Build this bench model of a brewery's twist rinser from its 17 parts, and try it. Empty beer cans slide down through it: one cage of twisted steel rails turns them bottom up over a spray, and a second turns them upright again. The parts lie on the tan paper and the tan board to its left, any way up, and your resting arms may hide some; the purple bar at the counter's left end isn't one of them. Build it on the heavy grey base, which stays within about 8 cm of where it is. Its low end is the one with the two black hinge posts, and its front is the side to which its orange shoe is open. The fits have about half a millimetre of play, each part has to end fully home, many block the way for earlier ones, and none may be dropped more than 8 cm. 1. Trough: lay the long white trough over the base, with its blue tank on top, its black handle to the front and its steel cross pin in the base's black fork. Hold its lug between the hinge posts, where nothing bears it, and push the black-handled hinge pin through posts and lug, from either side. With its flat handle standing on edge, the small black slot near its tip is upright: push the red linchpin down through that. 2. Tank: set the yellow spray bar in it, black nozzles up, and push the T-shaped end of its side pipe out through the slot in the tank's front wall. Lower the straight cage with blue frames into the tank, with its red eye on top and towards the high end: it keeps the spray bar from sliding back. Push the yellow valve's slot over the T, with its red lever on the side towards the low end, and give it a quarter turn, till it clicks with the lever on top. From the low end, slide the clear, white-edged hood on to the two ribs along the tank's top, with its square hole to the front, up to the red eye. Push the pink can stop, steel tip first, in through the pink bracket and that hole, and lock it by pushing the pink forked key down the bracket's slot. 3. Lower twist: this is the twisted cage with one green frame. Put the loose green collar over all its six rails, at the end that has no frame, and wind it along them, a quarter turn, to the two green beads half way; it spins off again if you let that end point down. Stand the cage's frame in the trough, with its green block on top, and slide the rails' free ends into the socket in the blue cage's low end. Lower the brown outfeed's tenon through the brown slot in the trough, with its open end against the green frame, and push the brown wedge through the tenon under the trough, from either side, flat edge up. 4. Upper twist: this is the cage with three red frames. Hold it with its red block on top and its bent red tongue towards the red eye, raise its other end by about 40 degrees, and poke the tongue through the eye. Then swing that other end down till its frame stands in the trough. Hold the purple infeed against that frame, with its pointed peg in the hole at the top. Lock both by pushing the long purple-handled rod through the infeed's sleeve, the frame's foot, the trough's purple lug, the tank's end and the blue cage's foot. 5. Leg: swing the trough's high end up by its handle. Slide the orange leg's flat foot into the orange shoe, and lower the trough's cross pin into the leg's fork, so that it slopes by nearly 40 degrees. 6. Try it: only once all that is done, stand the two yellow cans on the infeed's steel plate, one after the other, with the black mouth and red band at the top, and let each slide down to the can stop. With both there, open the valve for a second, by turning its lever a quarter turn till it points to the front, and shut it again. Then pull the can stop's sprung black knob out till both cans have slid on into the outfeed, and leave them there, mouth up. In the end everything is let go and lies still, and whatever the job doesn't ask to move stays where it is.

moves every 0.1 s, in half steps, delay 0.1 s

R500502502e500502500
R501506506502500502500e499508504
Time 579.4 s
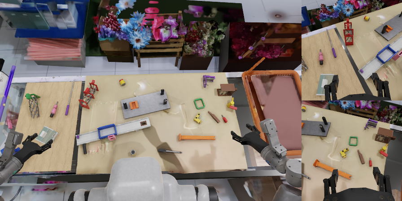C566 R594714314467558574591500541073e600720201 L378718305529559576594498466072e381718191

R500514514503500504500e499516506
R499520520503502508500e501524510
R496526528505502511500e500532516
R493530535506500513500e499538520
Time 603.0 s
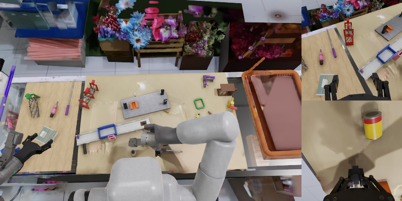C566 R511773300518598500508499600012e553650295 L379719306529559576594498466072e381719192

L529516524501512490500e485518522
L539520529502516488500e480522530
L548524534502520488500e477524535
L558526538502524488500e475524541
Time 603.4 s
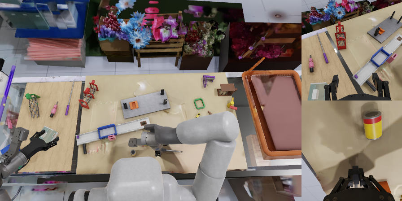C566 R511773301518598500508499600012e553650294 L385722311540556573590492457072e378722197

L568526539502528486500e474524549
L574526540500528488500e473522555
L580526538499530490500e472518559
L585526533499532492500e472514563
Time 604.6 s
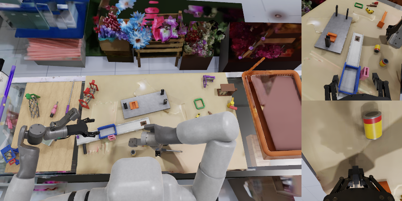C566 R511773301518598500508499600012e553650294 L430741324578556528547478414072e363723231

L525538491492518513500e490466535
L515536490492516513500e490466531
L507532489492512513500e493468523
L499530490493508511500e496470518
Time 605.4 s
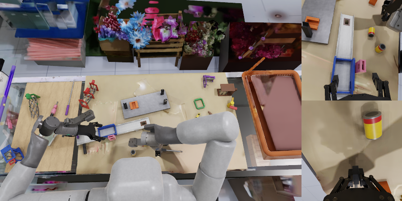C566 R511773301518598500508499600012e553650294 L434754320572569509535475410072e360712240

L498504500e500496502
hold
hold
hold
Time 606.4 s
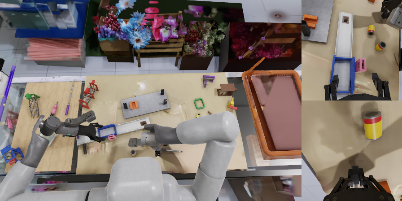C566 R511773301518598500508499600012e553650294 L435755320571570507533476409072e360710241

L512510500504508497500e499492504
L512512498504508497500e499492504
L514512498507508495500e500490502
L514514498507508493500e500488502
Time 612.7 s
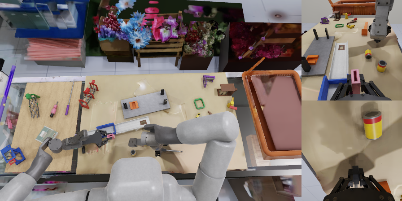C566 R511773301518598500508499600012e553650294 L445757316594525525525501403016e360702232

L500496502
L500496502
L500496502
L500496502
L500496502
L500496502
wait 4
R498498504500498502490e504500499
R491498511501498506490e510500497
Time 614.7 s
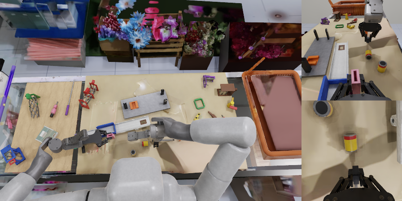C566 R502768313491599506489493599012e567650290 L445756316594525525525501403016e360702232

R507476523504474515490e549506478
R516478518503474510490e547508480
R523482513501474506490e543510481
R529486512503476504490e539510481
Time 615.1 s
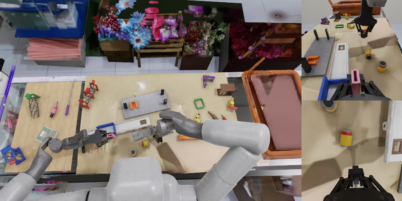C566 R504764317481598505470489595012e576652287 L445756316594525525525501403016e360702232

R531490508502478500490e535510482
R530494504500482498490e526508487
R522494505502488498490e519506490
R516496504502494498490e513504494
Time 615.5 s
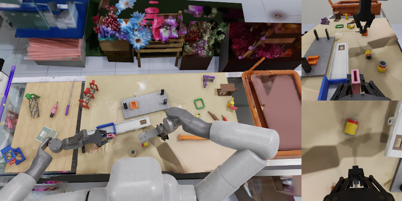C566 R510762318480598504455488589012e582654284 L445756316594525525525501403016e360702232

R506498501e506502497
hold
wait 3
R498502500500498502490e502504502
R492500499502490502490e505508505
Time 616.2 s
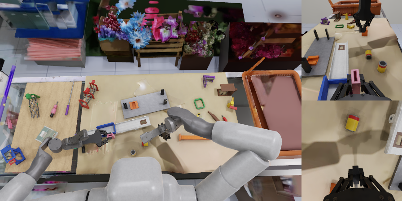C566 R511761319480598504453487587012e584654283 L445756316594525525525501403016e360702232

R488502500503482504490e507512507
R480500499503474506490e511518511
R478500499505466507490e514524514
R476500501509460509490e518530514
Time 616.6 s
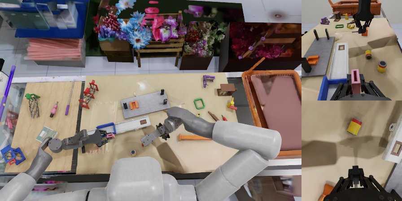C566 R508761319477597503440483578012e585657284 L445756316594525525525501403016e360702232

R482502500509456507490e521534513
R488502502511454505490e520538515
R493504505514452504490e523540513
R503506508514450500490e523542513
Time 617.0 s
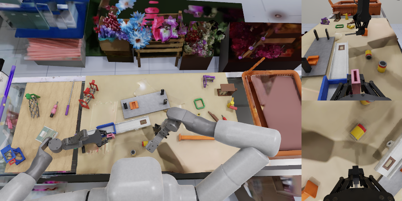C566 R506762320472596503418474551012e590664287 L445756316594525525525501403016e360702232

R512510514517452496490e523544511
R521512523519454492490e523544507
R529512526517456490490e522542505
R536512533518460488490e520540501
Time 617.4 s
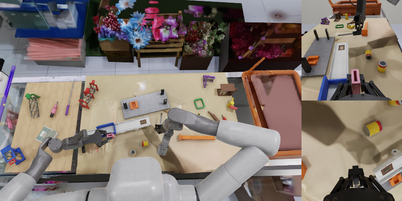C566 R510764324476597507404475514012e594672288 L445756316594525525525501403016e360702232

R544512538520466484490e520538499
R546510538520470484490e519536496
R544508538518474484490e517532496
R542506536514480484490e512526498
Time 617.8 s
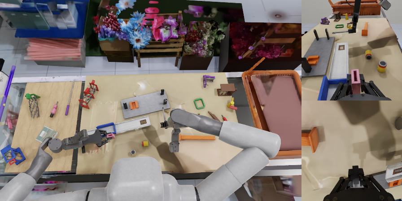C566 R520766332485597517402488485012e598680288 L445756316594525525525501403016e360702232

R534504531512484487490e510520497
R525502523509490491490e508516497
R515500512505496495490e504510499
R505500505e502504500
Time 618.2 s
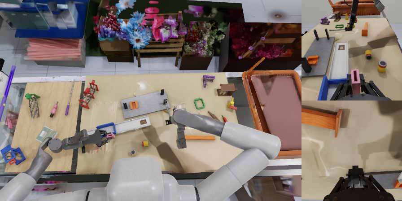C566 R527766338492597524403498474012e600683287 L445756316594525525525501403016e360702232

hold
hold
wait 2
L512488532502500500490e497510524
L538456600510498499490e494530576
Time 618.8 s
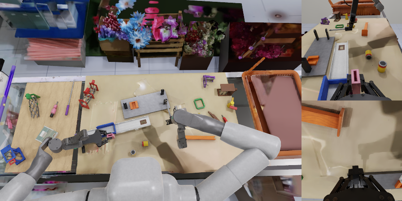C566 R527766338492597524403499474012e600684287 L446756317594525525525501403016e360703234

L566418647517498496490e499538619
L563420621515500496490e507528606
L533456555508502499490e506510551
L508490513
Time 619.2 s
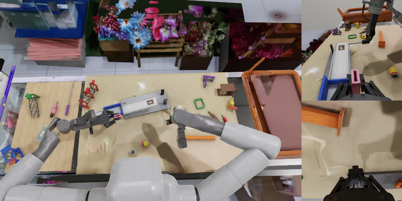C566 R527766338492597524403499474012e600684287 L456744340594521528527508404016e360708250

hold
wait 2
L510500513498500500490e502504516
L537496543492500497490e511512554
L574488572484500496490e526516598
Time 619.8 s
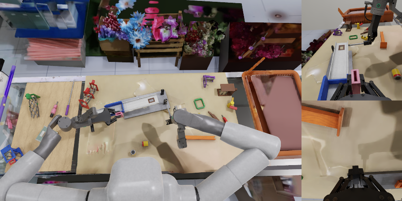C566 R527766338492597524403499474012e600684287 L458743343594521527527506404016e362709255

L606480584480502499490e543516624
L621476576480504501490e557510626
L612476555484506502490e559502606
L575484530490504501490e542498568
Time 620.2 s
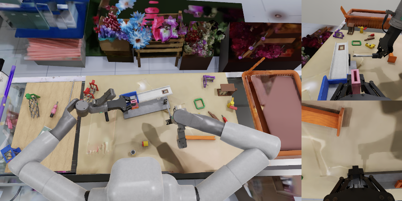C566 R527766338492597524403499474012e600684287 L479740358594525523526492404016e369711276

L530490514e519498527
L505500505
hold
hold
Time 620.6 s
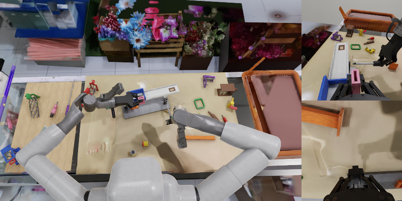C566 R527766338492597524403499474012e600684287 L485738361594526521525489404016e374711283

hold
L500510500
L500516500
L500522500
L500516498
L500510498
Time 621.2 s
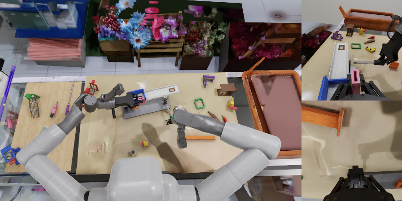C566 R527766338492597524403499474012e600684287 L485741361594526521525489404016e374712284

L500508500
L500508500
L500508502
L500508502
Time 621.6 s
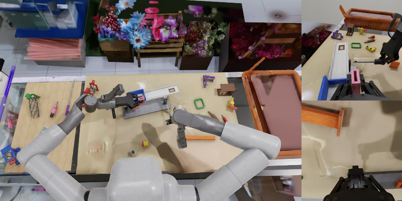C566 R527766338492597524403499474012e600684287 L485741361594526521525489404016e374712284

L500508500502502502490
L501510496506500503490
L501512494510500503490
L499514492510500503490
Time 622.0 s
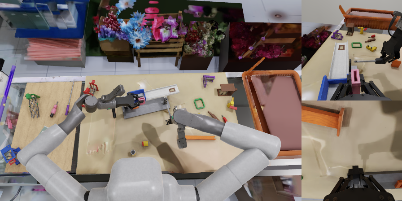C566 R527766338492597524403499474012e600684287 L486742361594526522524493403016e374712284

L499512496
L499510496502500502490
L499512496504500502490
L499514494504498502490
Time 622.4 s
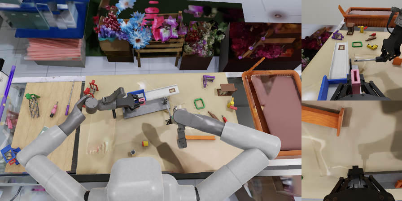C566 R527766338492597524403499474012e600684287 L486743360594526523524498403016e374713283

L497514496504498502490
L497514496
L496514498
L496516498
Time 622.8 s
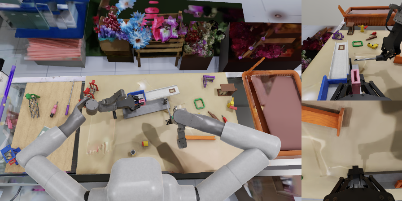C566 R527766338492597524403499474012e600684287 L486744359594526524524500403016e373713282

L496516499
L498512500
L500510500
L500510500
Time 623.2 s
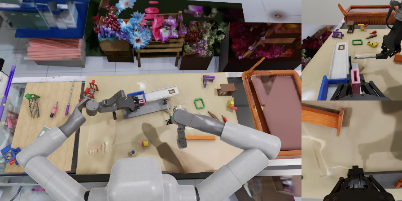C566 R527766338492597524403499474012e600684287 L486746359594526524525500403016e373713282

L498510500
L498510500
L498510500
L500506500
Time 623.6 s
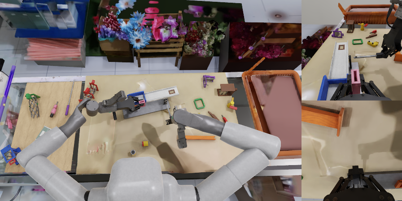C566 R527766338492597524403499474012e600684287 L486747359594526524525500403016e373714282

L500504500
L500504500
L498504500
L498504500
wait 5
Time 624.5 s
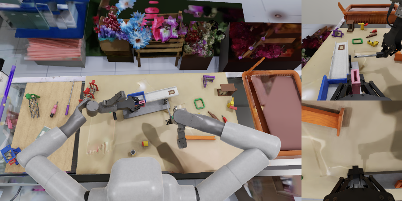C566 R527766338492597524403499474012e600684287 L486748359593527524525500403016e373714282

hold
R497500506
R497500510
R497500510
R497502510502500500490
R497502506
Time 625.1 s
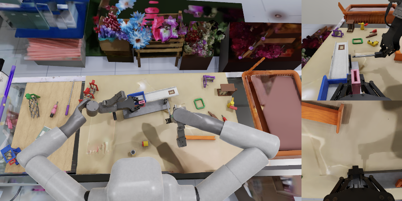C566 R527766340492597525403499474012e600684288 L486748359593527524525500403016e373714282

R497500506
R497500508e492486503
R497500506e494484503
R501498506
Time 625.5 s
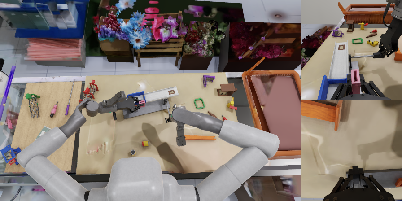C566 R526767341492597525403498474012e599683289 L486748359593527524525500403016e373714282

R499498508
R497500506
hold
R498500504
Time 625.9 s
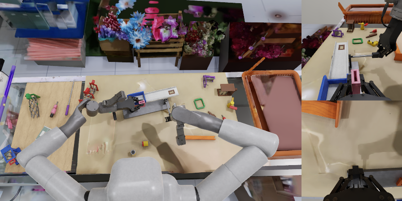C566 R526767342492596525403499474012e598682289 L486748359593527524525500403016e373714282

R497500506
R498500504
R498500504
R497500506
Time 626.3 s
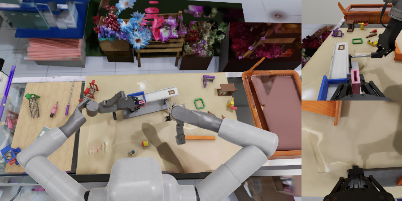C566 R526767343492596525403499474012e598682290 L486748359593527524525500403016e373714282

R497500506
R497500506
R497500506
R498500504
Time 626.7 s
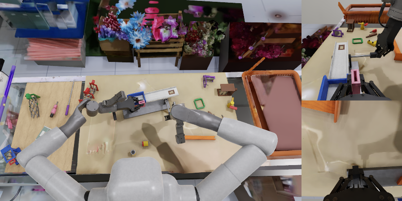C566 R526767344492597525403499474012e597682290 L486748359593527524525500403016e373714282

hold
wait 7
R498498504 L502500500502500500530
R497500506 L502500500502500500530
R497500508 L500500498500500500524
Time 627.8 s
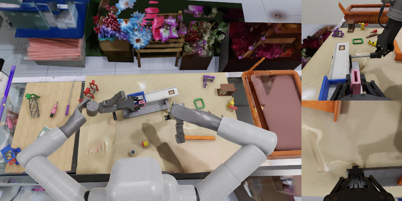C566 R525767345492597525403499474012e597682291 L486748359593526524525501403030e373714282

R497500508 L500502498500502500506
R497498508
R497498508
R494500513 L502502496
